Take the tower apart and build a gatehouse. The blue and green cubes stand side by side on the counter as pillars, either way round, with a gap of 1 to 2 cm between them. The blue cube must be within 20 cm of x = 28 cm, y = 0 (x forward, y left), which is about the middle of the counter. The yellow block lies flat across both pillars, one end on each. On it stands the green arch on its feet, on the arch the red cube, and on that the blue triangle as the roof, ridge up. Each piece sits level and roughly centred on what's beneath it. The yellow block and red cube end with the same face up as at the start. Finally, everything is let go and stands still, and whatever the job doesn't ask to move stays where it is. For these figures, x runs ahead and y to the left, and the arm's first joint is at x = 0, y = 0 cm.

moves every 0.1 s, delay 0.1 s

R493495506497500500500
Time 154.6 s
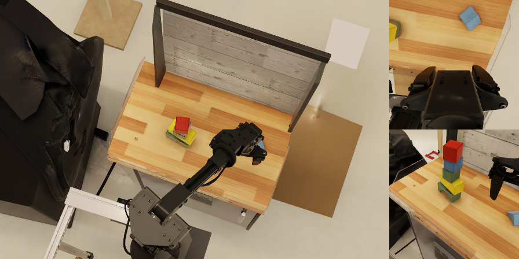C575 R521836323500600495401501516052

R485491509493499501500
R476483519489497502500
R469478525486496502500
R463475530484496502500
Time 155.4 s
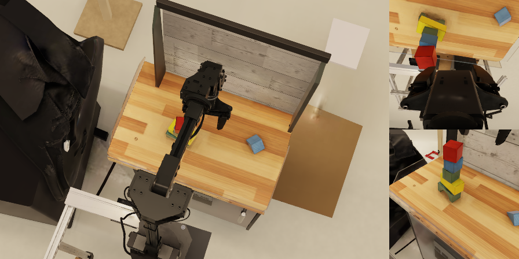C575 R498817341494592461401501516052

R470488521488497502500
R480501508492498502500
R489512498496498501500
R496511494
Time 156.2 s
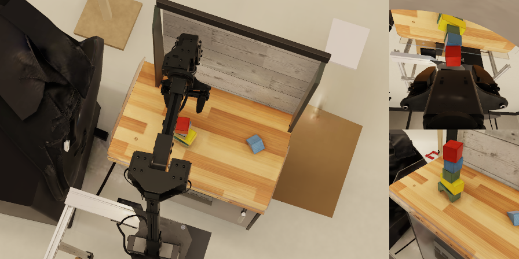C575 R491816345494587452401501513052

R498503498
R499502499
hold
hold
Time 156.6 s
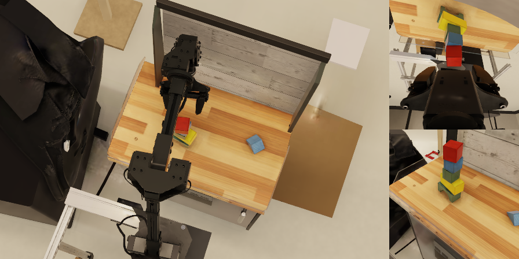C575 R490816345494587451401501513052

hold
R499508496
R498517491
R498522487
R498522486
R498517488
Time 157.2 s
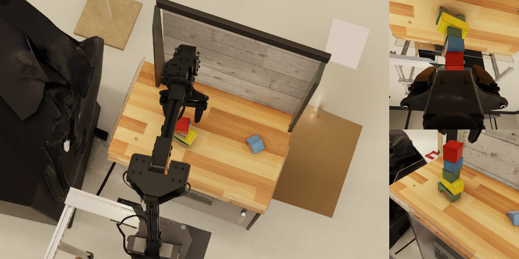C575 R490826340494587451401501513052

R499512491
R500505496
hold
hold
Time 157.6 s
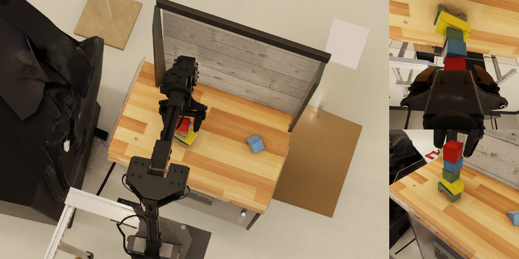C575 R489828339494587450401500513052

hold
R500499500501500500460
R500499500501500500460
R500500500500500500462
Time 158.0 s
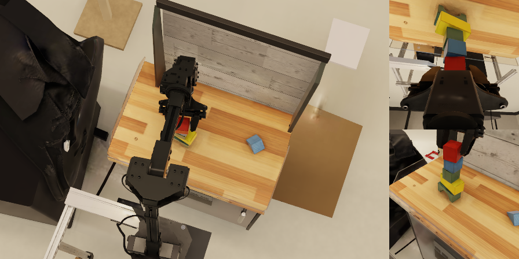C575 R489828339494587451401501513029

R500500500500500500472
R500500500500500500472
R500500500500500500472
R501488499
R502476499
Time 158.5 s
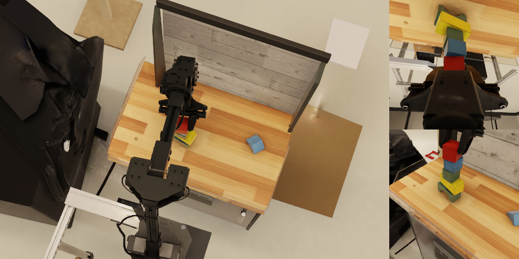C575 R489826338494586450401500513028

R521485489501503500490
R540501479502506499490
R550521473501510499490
R551536470499511499490
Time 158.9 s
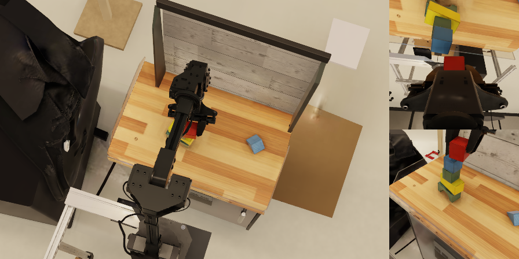C575 R501829332490588454402500522028

R543546474499509500490
R536553477498509500490
R523551483497507501490
R514547488497506501490
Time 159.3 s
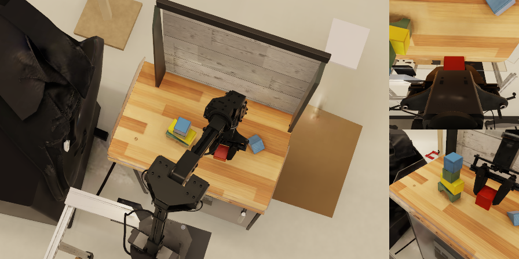C575 R513848325485588456406500533028

R507536494498503501490
R503528495
R502517497
R502511497
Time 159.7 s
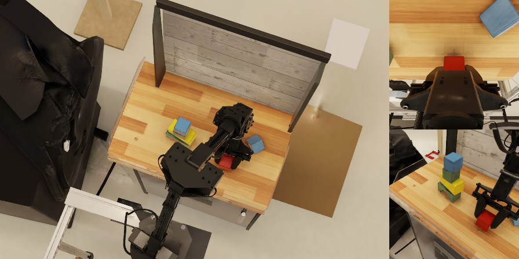C575 R514857325483588455406499534028

R502505498
R502503497
R502502497
R502502498
R502502498
R502503497
R502502498
R502502498
R501501498
R501501499
R501501499
hold
R501501499500500500524
R501500499500500500524
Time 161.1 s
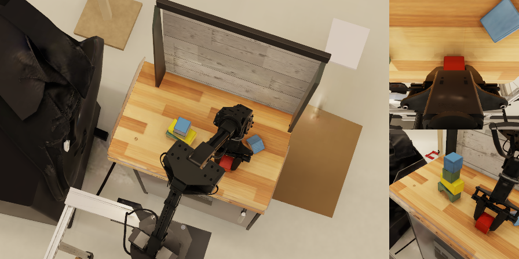C575 R515858324483588455406500534039

R502491505499500500520
R503478515
R498472518505513495500
R494470519510527491500
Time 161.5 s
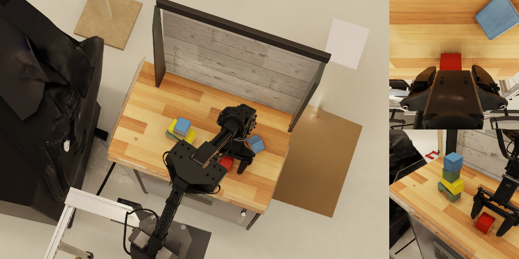C575 R515855325482587454409502540051

R487466518510535492500
R484464516510539493500
R483464514509541496500
R481465512508541499500
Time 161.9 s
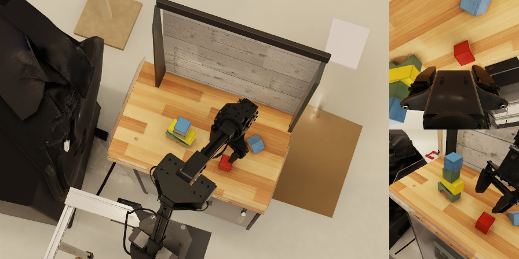C575 R510842333471594481451502587051

R480466512506542502500
R479465511505541504500
R479467511504539506500
R479468510503538508500
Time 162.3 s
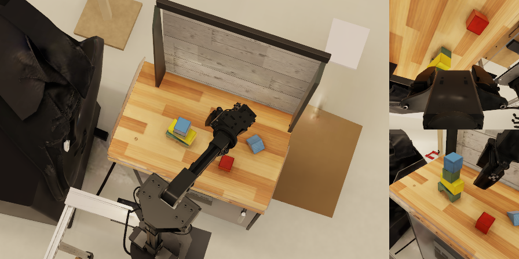C575 R503830337461592506509497600051

R480473509502532509500
R481478508502525509500
R484491507502515506500
R485502506503505503500
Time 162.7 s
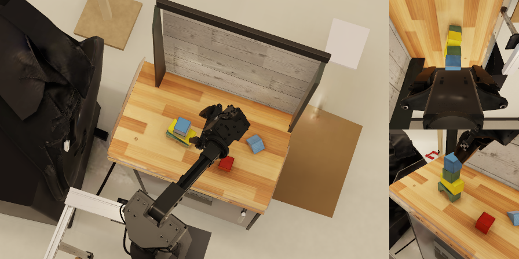C575 R498826339457588519539500592051

R490502505
R493498503
R495496503
R495496503
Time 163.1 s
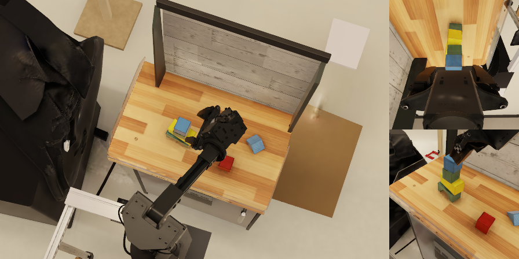C575 R497827339456588521541499591051

R495495503
R495495503
R496496503
R497497501
R498498501
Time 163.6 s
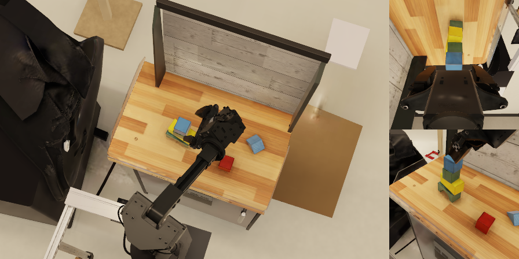C575 R496827340456587521541498591051

hold
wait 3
R495507502
R491514504
R488520505
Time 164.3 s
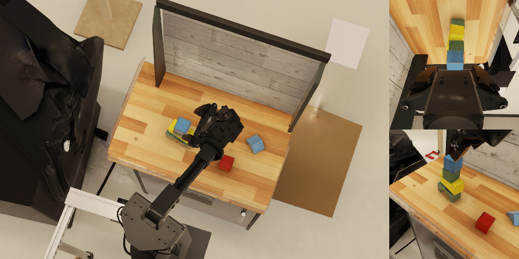C575 R495828341456587523541496591051

R487522505
R489520503
R491515502
R495508500
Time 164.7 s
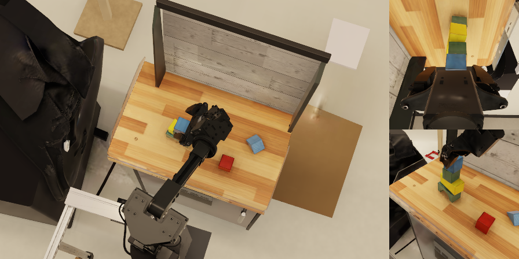C575 R490834343456587523541497591051

R498505499
R500503499
R500503500
R500503500
R500503499
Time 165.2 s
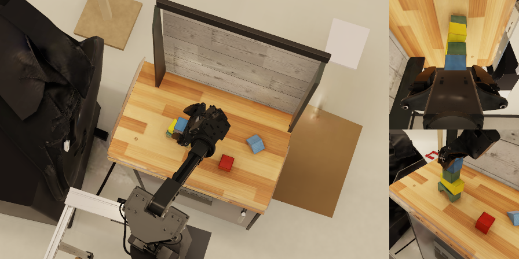C575 R490835343456587522541497591051

R500502499
hold
hold
hold
R500500500499500500460
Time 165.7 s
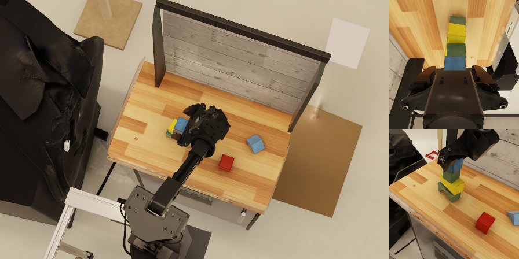C575 R490835343456587522541498591044

R500500500499500500460
R500499500500500500462
R501500500500500500471
R501500500500500500472
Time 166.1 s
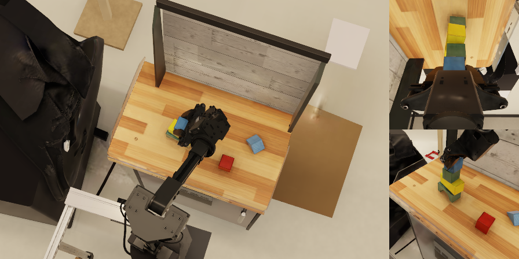C575 R490835343456587522541498591029

R501500500500500500472
R500489500
R501478500
R515481510500503500490
R532485522502506498490
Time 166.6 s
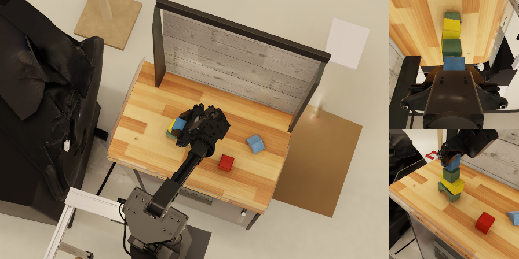C575 R489831344454586522541499591029

R541508526501508498490
R544529524499509499490
R537543519499508500490
R529548515500508500490
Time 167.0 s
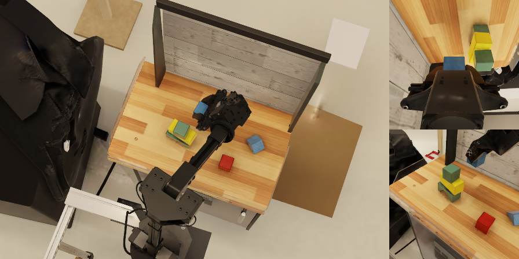C575 R504839353458587525551500586029

R517545508499507500490
R510538505500506500490
R506528502501503500490
R504522500
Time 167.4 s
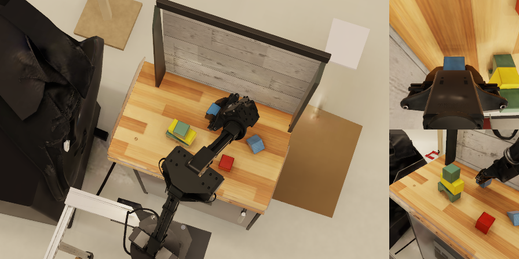C575 R508854356460587528556499583029

R503514499
R503509499
R503505499
R502502499
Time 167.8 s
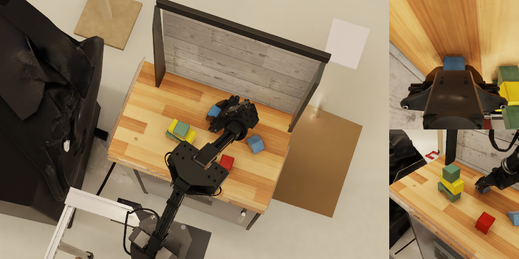C575 R509858357460587529556499583029

R502501499
R503501499
R502501499
R502500499
R502501499
R502501499
hold
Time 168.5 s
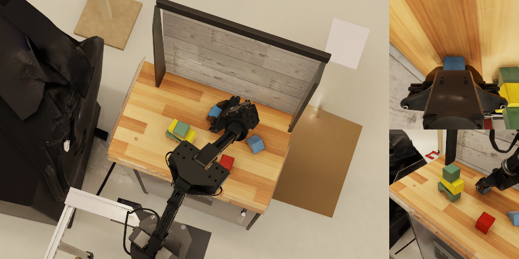C575 R509858357460587529557498582029

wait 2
R500500500500500500523
R500500499500500500523
R506490496500500500520
R511480493
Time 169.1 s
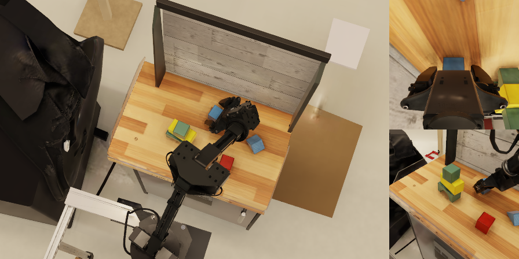C575 R510858356460587530557499582051

R503464486500497500500
R492451481500493499500
R479448476501492498500
R472452472501491498500
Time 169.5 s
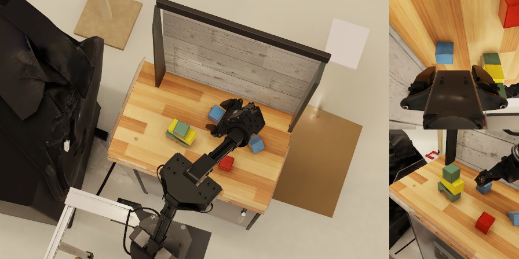C575 R508842349457586527551498586051

R469461474500492499500
R470469479500493499500
R475488489500495499500
R481503498500497499500
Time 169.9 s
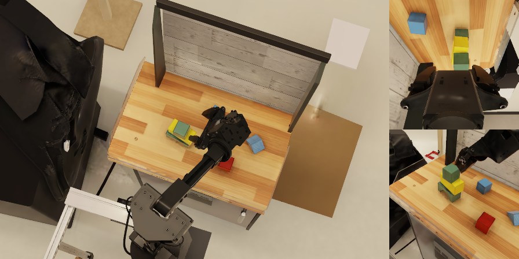C575 R497831340456586525545498589051

R489506501
R494502500
R497500500
R498499500
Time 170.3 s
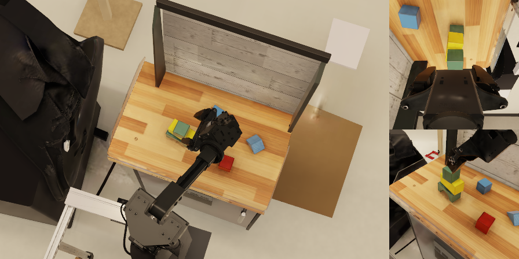C575 R495833340456587524544498590051

R498500500
R498500500
R498499500
hold
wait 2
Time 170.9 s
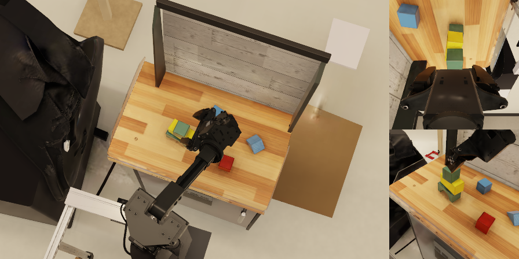C575 R495833340456587523543498590051

hold
R496507502
R492515504
R488520504
R486522505
R488518504
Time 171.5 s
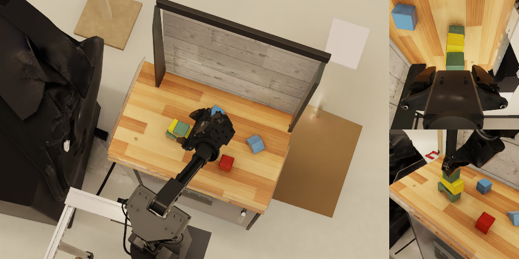C575 R491840342457587523545499589051

R491514502
R496508501
R498503500
hold
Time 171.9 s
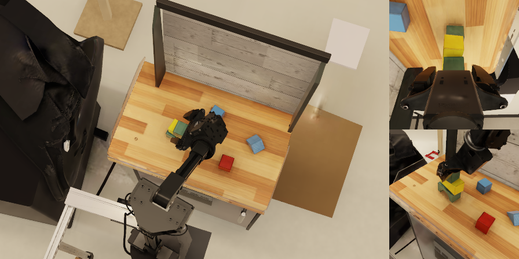C575 R489842343456587523545499589051

hold
R500501501501500500460
R499501500500500500460
R500500500500500500462
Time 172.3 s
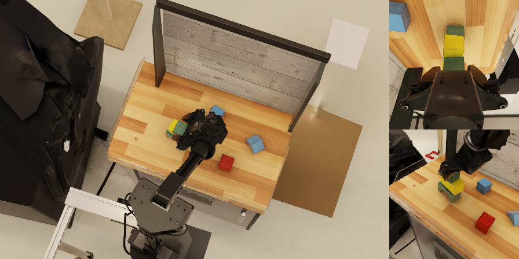C575 R489843343456587523545499589029

R500500500500500500472
R500500500500500500472
R500500500500500500472
R500490500
R500480500
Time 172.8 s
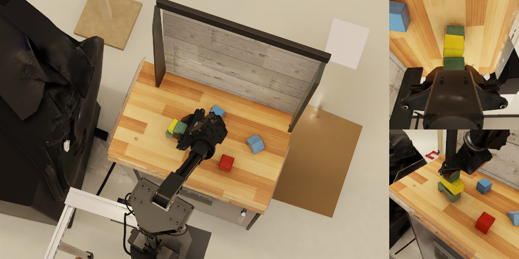C575 R489842343456587523545499589029

R517479505501502499490
R535482510501504498490
R551496514501506498490
R559511513500508499490
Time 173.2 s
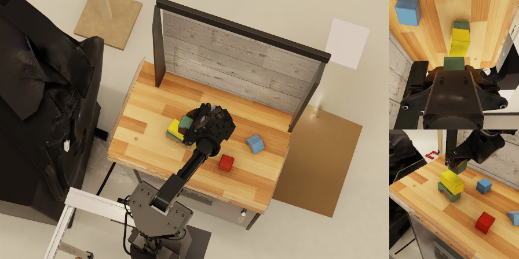C575 R498836346457586526547498588029

R556523511499507500490
R551527510499506500490
R537530506499505500490
R526530504499505499490
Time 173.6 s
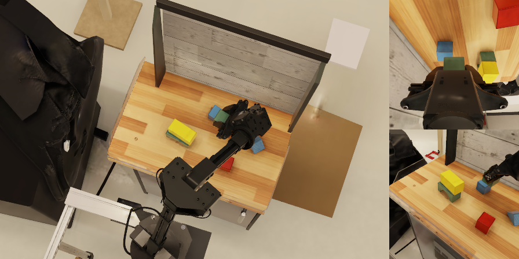C575 R516848349458586527555501584029

R515525502500503499490
R508519501
R506509500
R505502501
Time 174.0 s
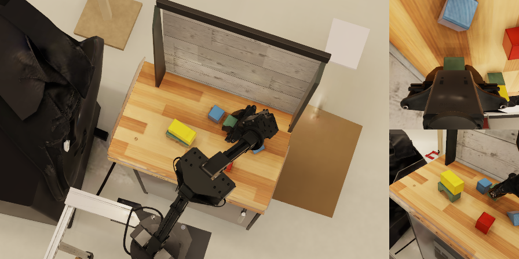C575 R518855350458587527555501584029

R505499501
R505499501
R505498501
R505498501
R504499501
R502499501
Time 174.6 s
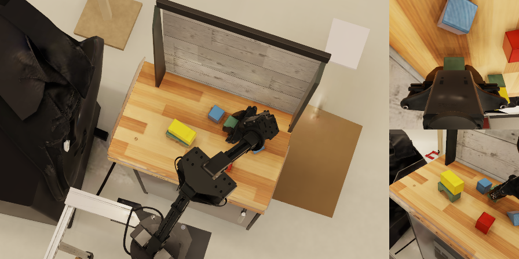C575 R519855349459587527556500583029

R502499501
hold
hold
hold
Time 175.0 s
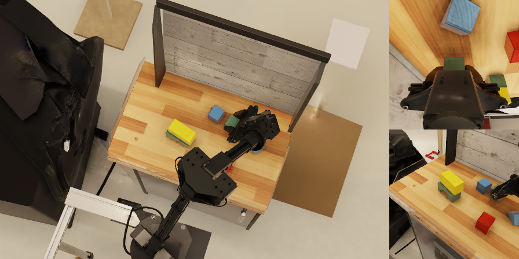C575 R519854350459587528556500583029

hold
R498505499
R497509500500501500490
R496510499
R495509498499501501490
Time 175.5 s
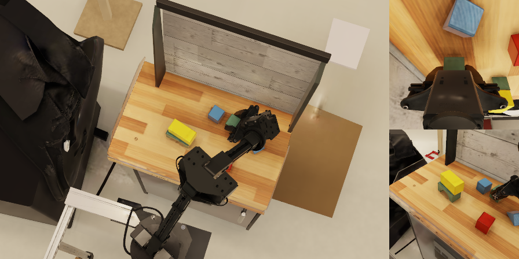C575 R520856351461587530557498582029

R495506498
R495504498
R495502498
R495502498
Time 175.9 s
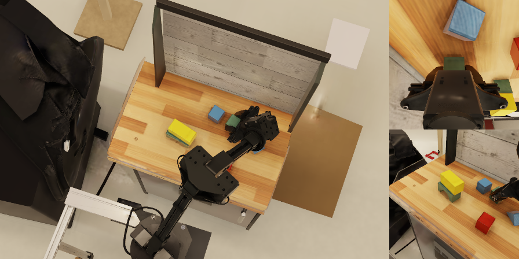C575 R520857351461587530558498582029

R496502498
R496502498
R497502498
R498501499
hold
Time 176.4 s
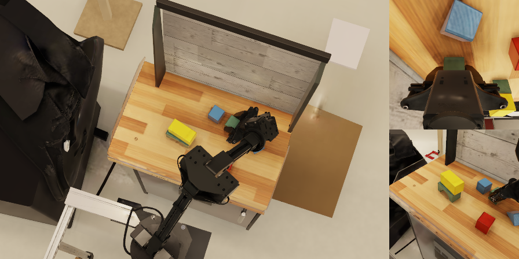C575 R519857350460587530558499582029

R500500499500500500524
R500500499500500500524
R505490496500500500520
R511479493
R498465489
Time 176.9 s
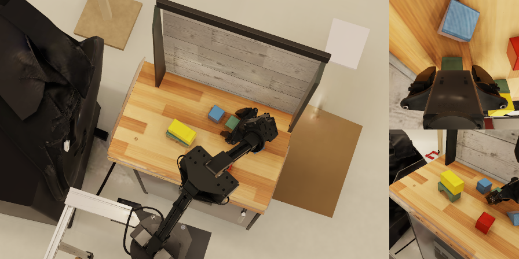C575 R519854349459586530557499582051

R485455485
R465458483
R453467481500498499500
R451479485500497499500
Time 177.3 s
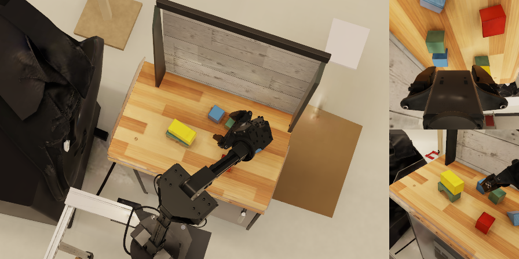C575 R506840341459586530557499582051

R455487489
R469500496
R481508503
R491506504
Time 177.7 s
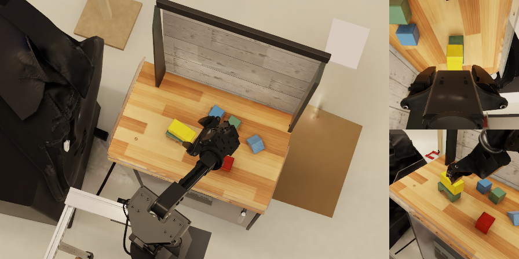C575 R496840340461587530556497583051

R496502501
hold
hold
R495507503
R491514505
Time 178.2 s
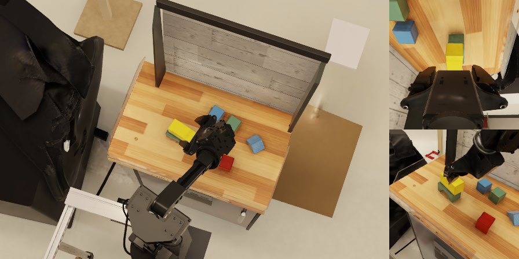C575 R495841341461587531557496582051

R488519506
R488520506
R489517505
R491513503
